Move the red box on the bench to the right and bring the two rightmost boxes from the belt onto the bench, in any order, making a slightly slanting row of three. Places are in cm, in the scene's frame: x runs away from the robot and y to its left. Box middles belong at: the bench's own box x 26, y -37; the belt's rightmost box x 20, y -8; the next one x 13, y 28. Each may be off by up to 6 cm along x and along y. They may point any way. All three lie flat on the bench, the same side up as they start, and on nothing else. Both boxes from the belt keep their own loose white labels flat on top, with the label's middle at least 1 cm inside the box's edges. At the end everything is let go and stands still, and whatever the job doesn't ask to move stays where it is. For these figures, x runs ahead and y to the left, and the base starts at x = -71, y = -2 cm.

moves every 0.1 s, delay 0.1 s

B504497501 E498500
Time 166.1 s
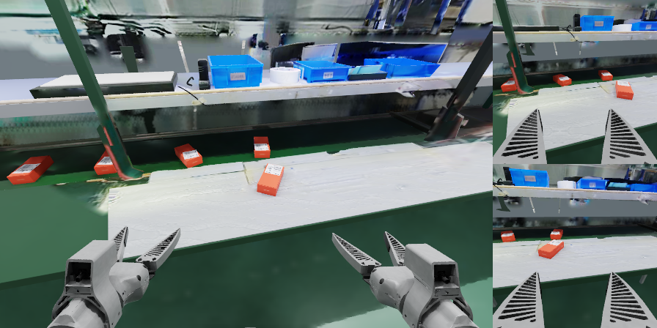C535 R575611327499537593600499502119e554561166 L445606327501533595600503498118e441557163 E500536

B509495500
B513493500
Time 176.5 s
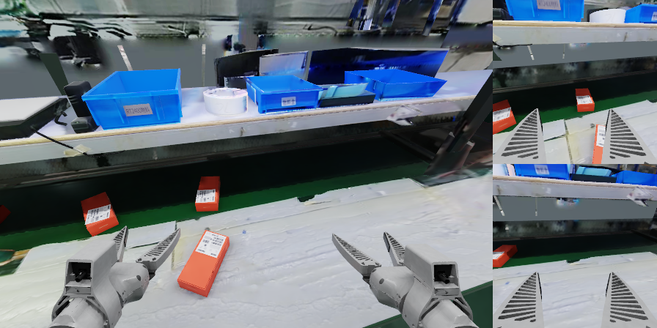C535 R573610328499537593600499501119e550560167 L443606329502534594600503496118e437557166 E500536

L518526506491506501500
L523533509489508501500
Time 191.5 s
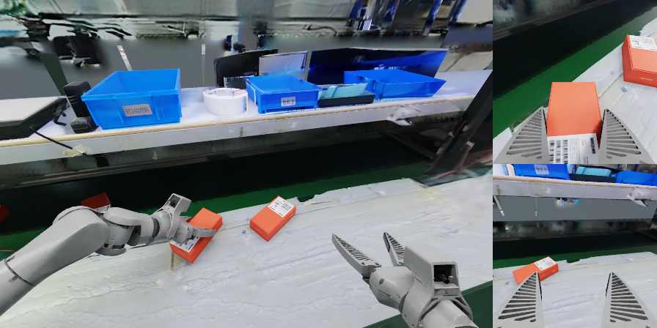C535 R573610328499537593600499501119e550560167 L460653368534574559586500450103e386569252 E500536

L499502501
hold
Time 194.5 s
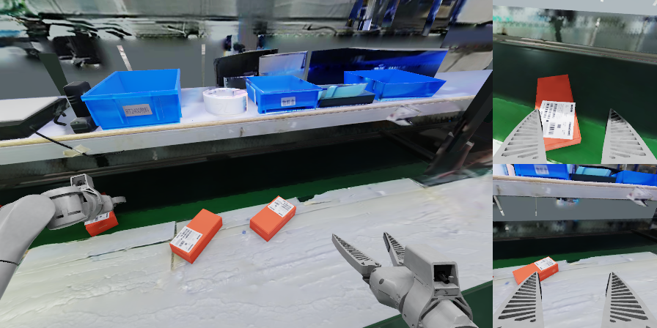C535 R573610328499537593600499501119e550560167 L360644387460568562585501553118e394581251 E500536

L465498510500489499500
L475498507500492500500e508503519
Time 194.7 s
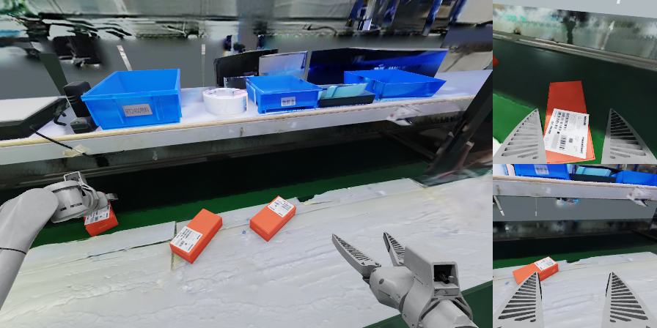C535 R573610328499537593600499501119e550560167 L353644389456568558580501560118e395581256 E500536

L482498506501495500500e508505513
L496502504
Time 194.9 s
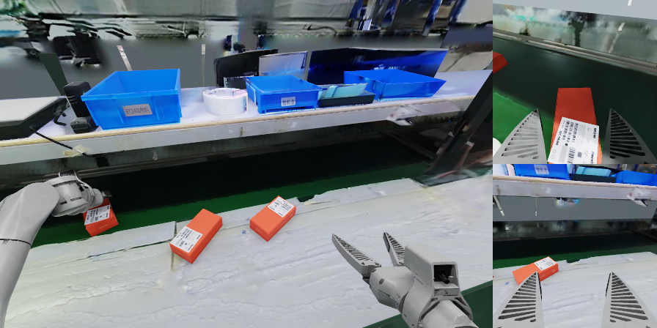C535 R573610328499537593600499501119e550560167 L349643390453567557578501563118e396581259 E500536

hold
hold
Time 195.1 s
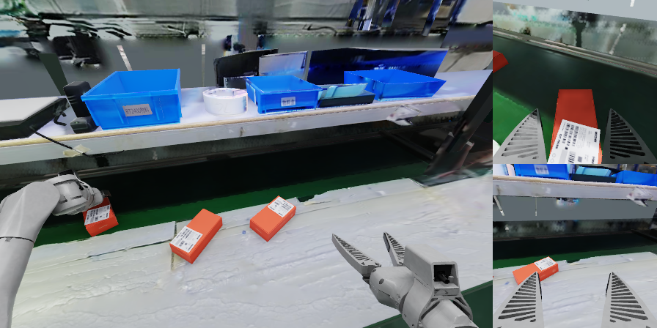C535 R573610328499537593600499501119e550560167 L349643390453568557577500563118e397582259 E500536

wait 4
L497508503498500499500
L494517507497499498500
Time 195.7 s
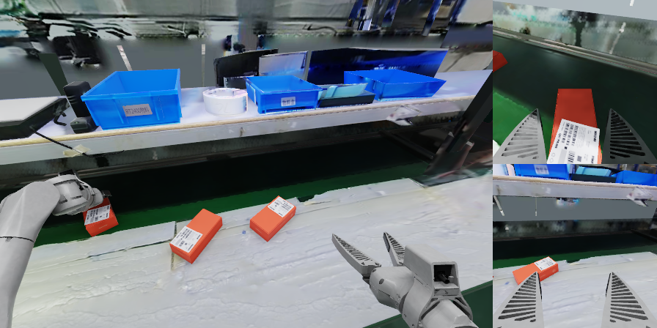C535 R573610328499537593600499501119e550560167 L348645390454569556578501563118e397581261 E500536

L491521511496499497500
L489521513496500497500
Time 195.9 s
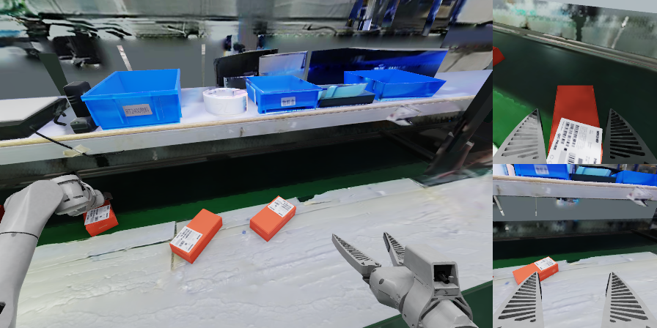C535 R573610328499537593600499501119e550560167 L347650392455572554577501563118e397579265 E500536

L490515512498499498500
L491510509499499498500
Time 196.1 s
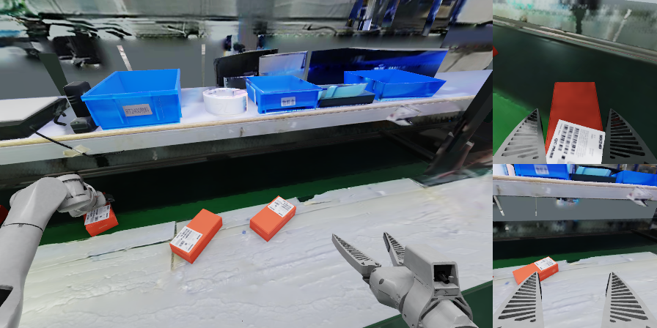C535 R573610328499537593600499501119e550560167 L345654394456574552577501563118e397577269 E500536

L496505506499500499460
L497499503500500500460
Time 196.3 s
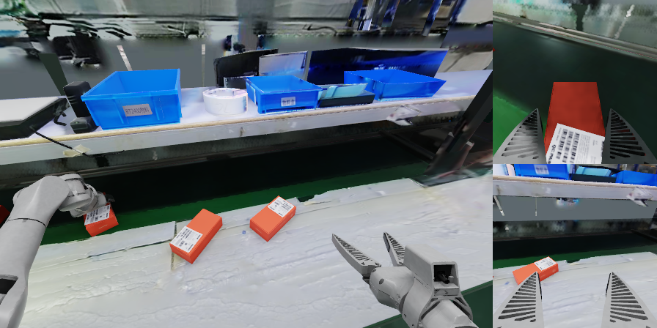C535 R573610328499537593600499501119e550560167 L345656395457575551577501563105e397576271 E500536

L498498501500499501460
L499498501501500501460
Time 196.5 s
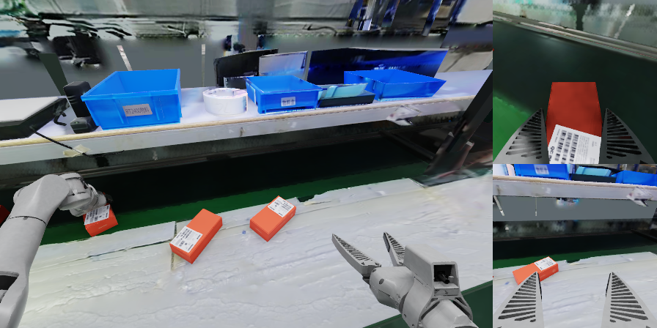C535 R573610328499537593600499501119e550560167 L345656395457575551577501563105e397576272 E500536

L499497501501500500460
L499497501
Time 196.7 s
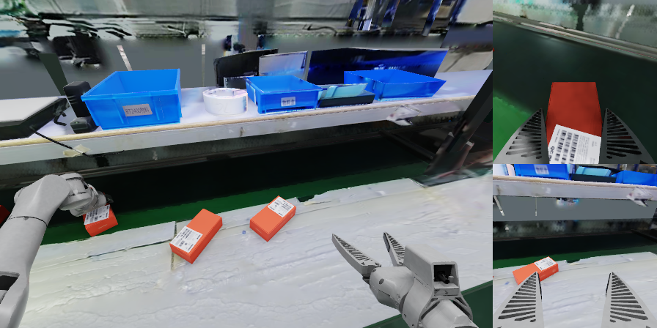C535 R573610328499537593600499501119e550560167 L345656395457574551577501563105e397576272 E500536

L501489499
L503482497
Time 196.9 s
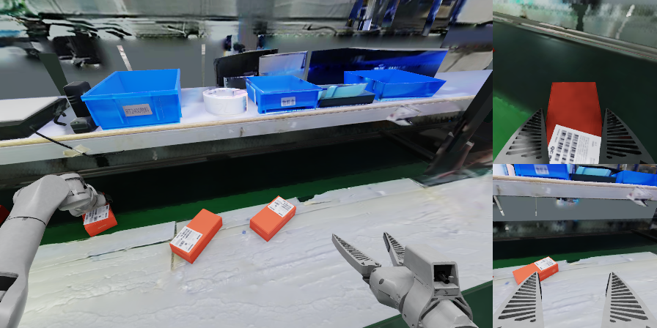C535 R573610328499537593600499501119e550560167 L345655395457574551577501564105e396576271 E500536

L503482496
L503486496
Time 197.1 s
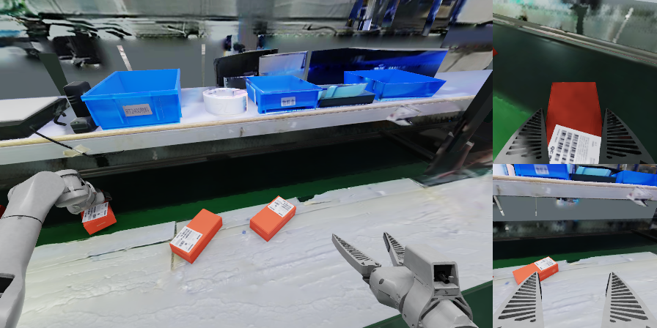C535 R573610328499537593600499501119e550560167 L345651395457574551577501564105e396576270 E500536

L502492498
L501497499
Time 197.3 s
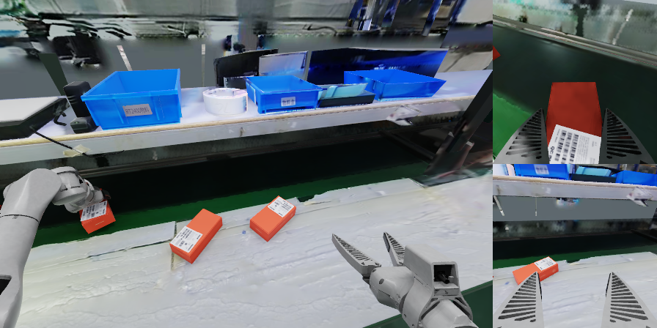C535 R573610328499537593600499501119e550560167 L345649394457574551577501563105e396576270 E500536

L501500499
hold
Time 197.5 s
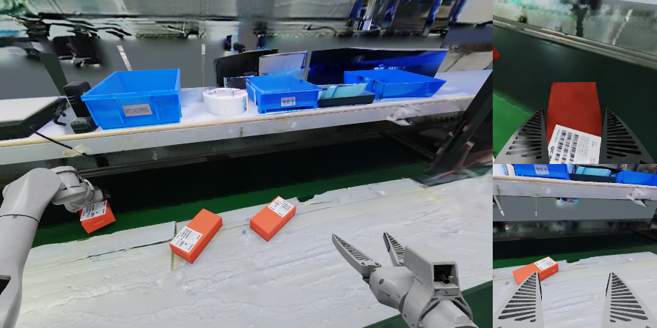C535 R573610328499537593600499501119e550560167 L345649394457574551577501563105e396576269 E500536

hold
L505497492500503500490
L508495484500507500490
L513495470499513501490
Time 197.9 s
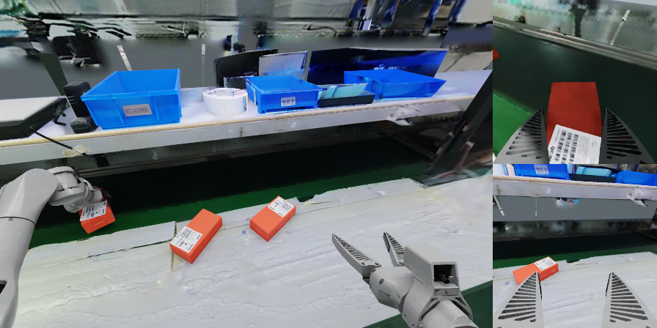C535 R573610328499537593600499501119e550560167 L347647392460574554580500560105e394577264 E500536

L518495459499517501490
L521498449499519501490
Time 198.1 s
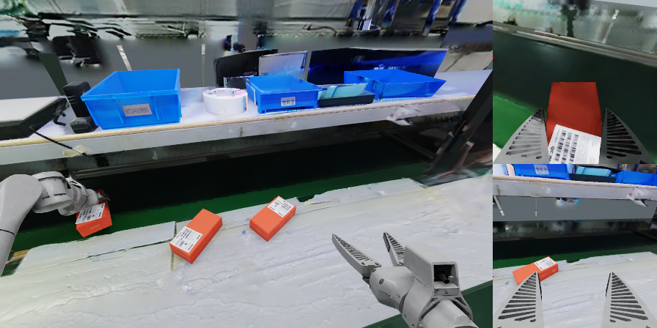C535 R573610328499537593600499501119e550560167 L351644385466573559586499551105e391576254 E500536

L523503444498521501490
L525508443497522501490
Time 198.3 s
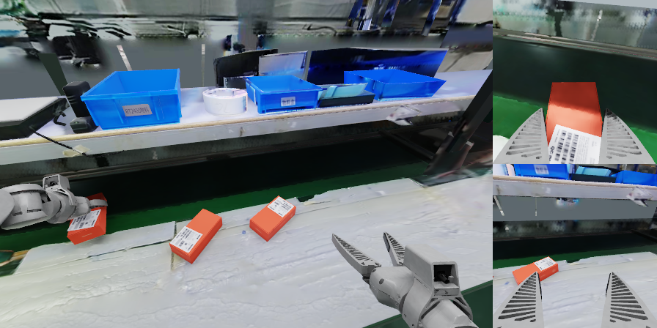C535 R573610328499537593600499501119e550560167 L355643375475573564593499538105e387572241 E500536

L525510443497521501490
L523511444498520501490
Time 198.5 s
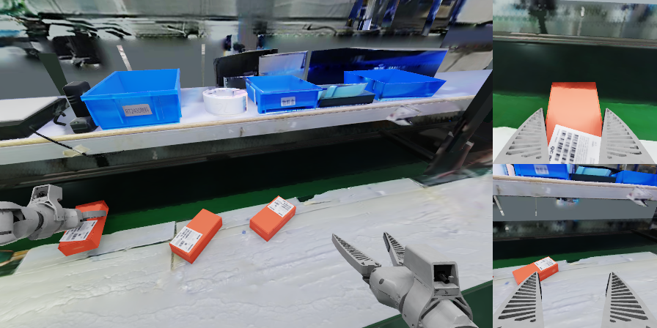C535 R573610328499537593600499501119e550560167 L360642366484573566597500524105e384566229 E500536

L524511446498520501490
L519518456498516501490
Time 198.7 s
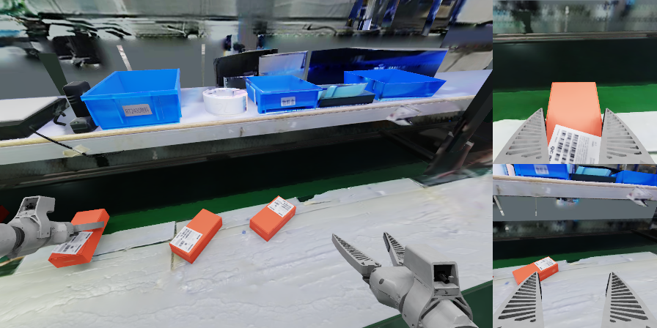C535 R573610328499537593600499501119e550560167 L364643356493573568600500510104e383560220 E500536

L515524466498511500490
L507521481499505500490
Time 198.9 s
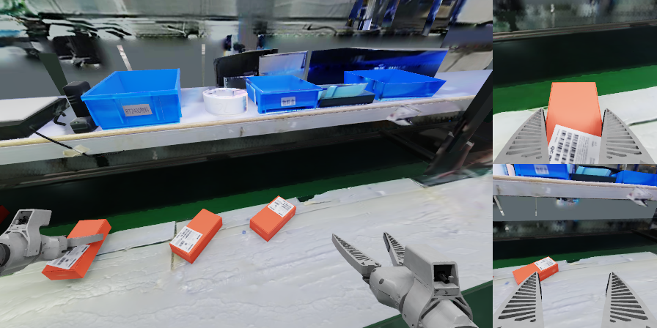C535 R573610328499537593600499501119e550560167 L367648349499574567600501501104e383557215 E500536

L501516492
L500511498
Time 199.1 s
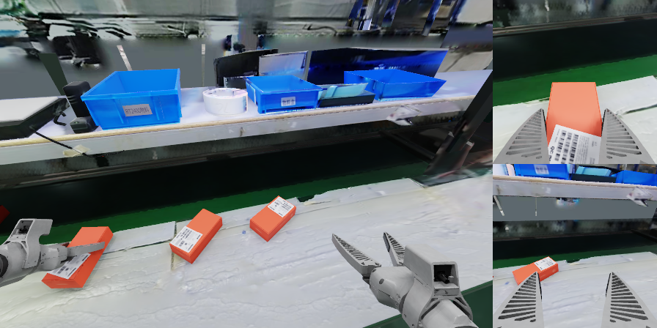C535 R573610328499537593600499501119e550560167 L368651347499574567600501500104e384557213 E500536

L499506500
L498502501
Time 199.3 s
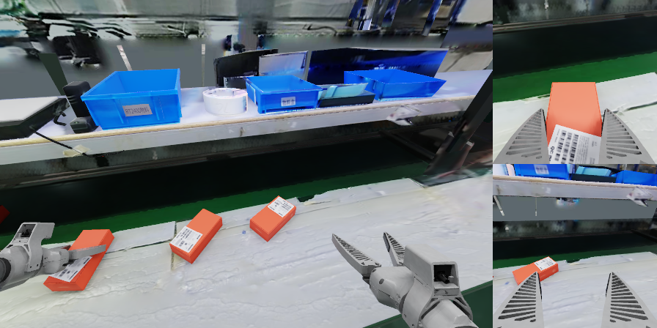C535 R573610328499537593600499501119e550560167 L368653347499574567600501500104e384557213 E500536

hold
hold
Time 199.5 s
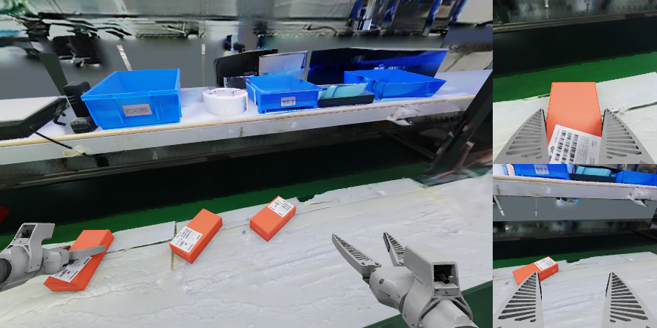C535 R573610328499537593600499501119e550560167 L368653347499574567600501500104e384557214 E500536

hold
hold
L500499501500501500516
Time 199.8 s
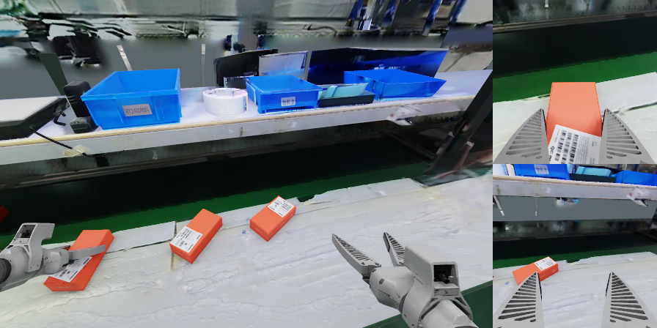C535 R573610328499537593600499501119e550560167 L368653347499574567600501500104e384557214 E500536

L500499500500501500516
L500491498502500500515
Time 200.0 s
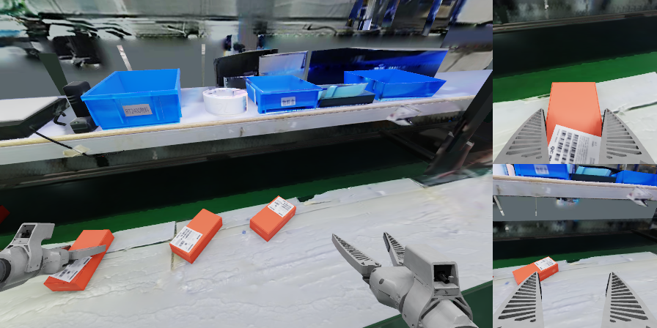C535 R573610328499537593600499501119e550560167 L368653348500574567600501499115e384557213 E500536

L499485495503500500505
L502476489506500499500
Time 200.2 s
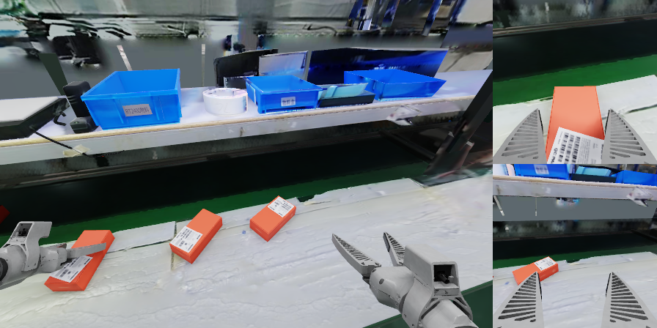C535 R573610328499537593600499501119e550560167 L367649347499572569600501500118e384557211 E500536

L503468485508500499500
L504474473508500499500
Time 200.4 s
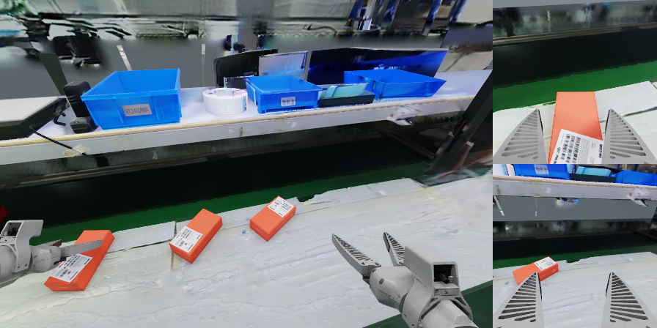C535 R573610328499537593600499501119e550560167 L367641346499567574600501500118e387556205 E500536

L504480464507501499500
L502487464505500499500
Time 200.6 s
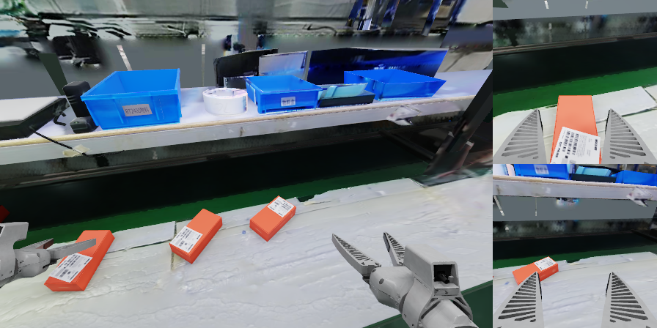C535 R573610328499537593600499501119e550560167 L367636340500563578600501500118e390554197 E500536

L502491469504500500500
L502495478
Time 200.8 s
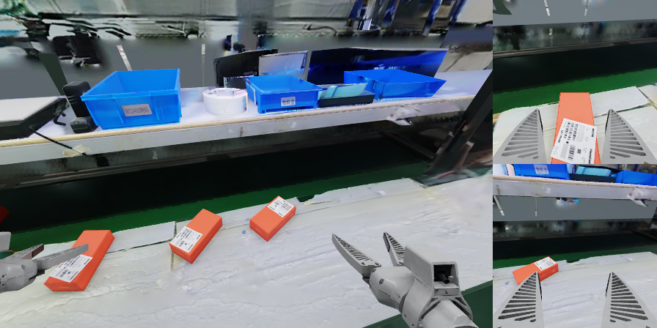C535 R573610328499537593600499501119e550560167 L367633334500560580600501500118e394553191 E500536

L501497484502500499500
L502498491
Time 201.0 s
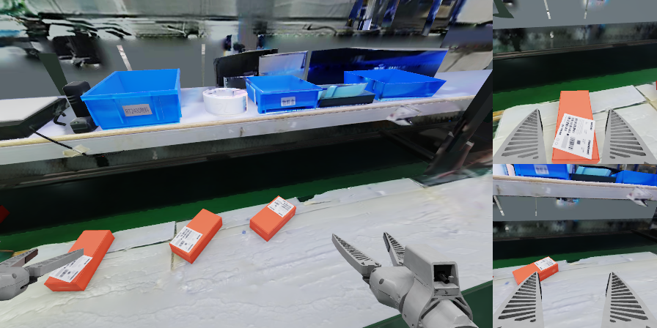C535 R573610328499537593600499501119e550560167 L367633331500559581600500500118e396552187 E500536

L501500496
hold
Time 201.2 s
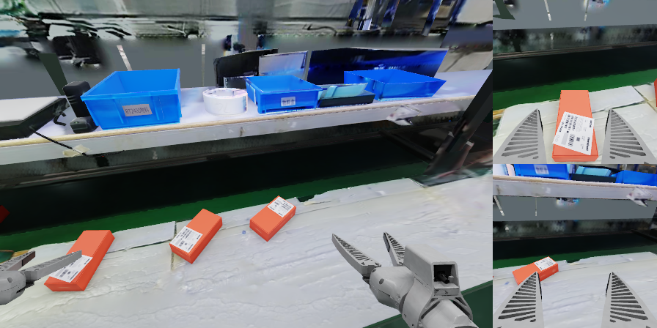C535 R573610328499537593600499501119e550560167 L367633330500558581600500500118e397552187 E500536

hold
hold
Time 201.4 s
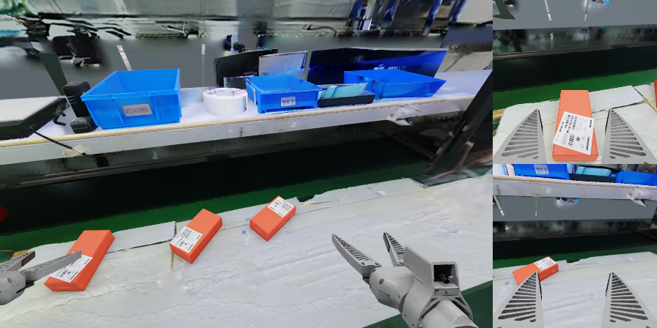C535 R573610328499537593600499501119e550560167 L367633330500558581600500500118e397552186 E500536

hold
hold
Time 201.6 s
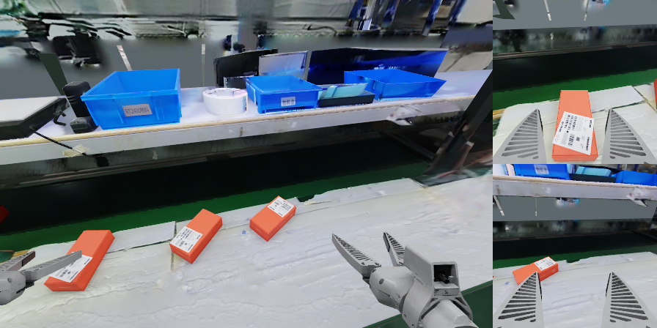C535 R573610328499537593600499501119e550560167 L367633330500558581600500500118e397552186 E500536

hold
hold
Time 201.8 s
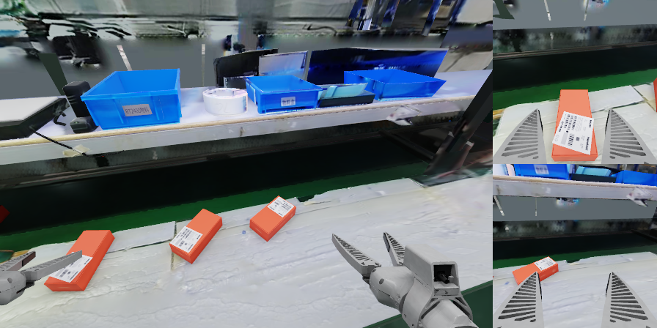C535 R573610328499537593600499501119e550560167 L367633330500558581600500500118e397552186 E500536

hold
hold
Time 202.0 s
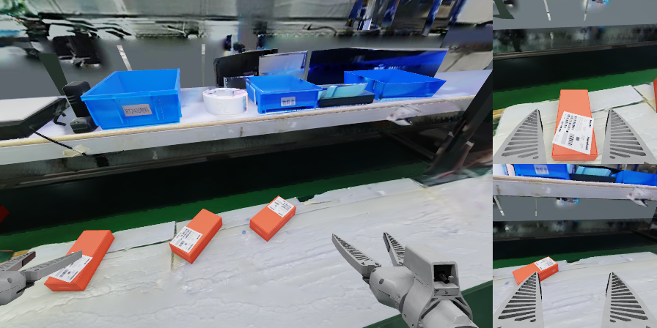C535 R573610328499537593600499501119e550560167 L367633330500558581600500500118e396552186 E500536

hold
hold
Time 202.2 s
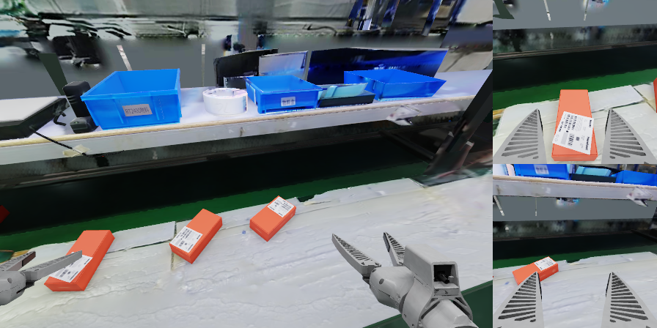C535 R573610328499537593600499501119e550560167 L367633330500558581600500500118e396552186 E500536

hold
hold
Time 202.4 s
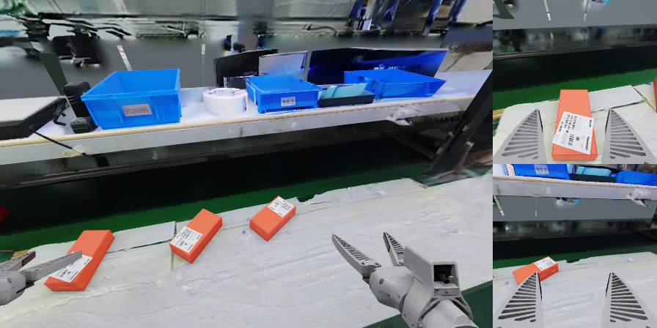C535 R573610328499537593600499501119e550560167 L367633330500558581600500500118e396552186 E500536

done
